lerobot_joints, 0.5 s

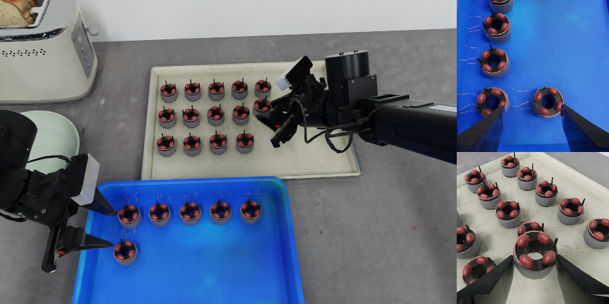R joints 11 130 91 0 -30 -23, 555 -92 59, 54 64 -55, 76 -65 -2, 35. L joints -4 108 74 -54 37 87, 334 177 68, -3 -61 -80, -100 2 3, 48. Camera 74 14 604, 58 -4 -81, -7 -100 0
{"right_j1.pos": 11.1, "right_j2.pos": 130.2, "right_j3.pos": 91.1, "right_j4.pos": 0.3, "right_j5.pos": -30.5, "right_j6.pos": -22.7, "right_grip.pos": 40, "left_j1.pos": -4.4, "left_j2.pos": 107.8, "left_j3.pos": 74.0, "left_j4.pos": -54.3, "left_j5.pos": 37.2, "left_j6.pos": 86.8, "left_grip.pos": 54}

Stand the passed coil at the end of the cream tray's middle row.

{"right_j1.pos": 11.1, "right_j2.pos": 131.5, "right_j3.pos": 92.4, "right_j4.pos": 2.4, "right_j5.pos": -25.2, "right_j6.pos": -18.7, "right_grip.pos": 23, "left_j1.pos": -2.2, "left_j2.pos": 105.4, "left_j3.pos": 71.0, "left_j4.pos": -55.4, "left_j5.pos": 37.2, "left_j6.pos": 89.9, "left_grip.pos": 54}
